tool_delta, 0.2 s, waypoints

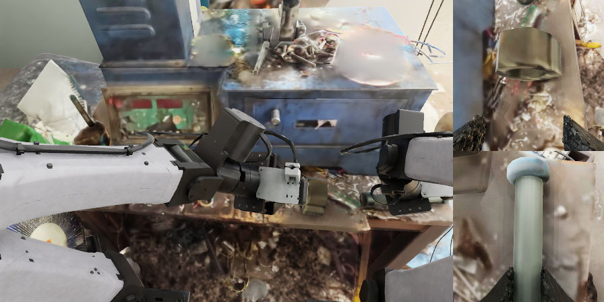R 350 545 317, 51 84 21, 0 24 -97, 19. L 78 476 307, 67 69 27, -16 49 -86, 59. Camera 564, -4 76 65, 100 5 0

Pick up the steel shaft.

R505501498499503500481 L508500500500504501499
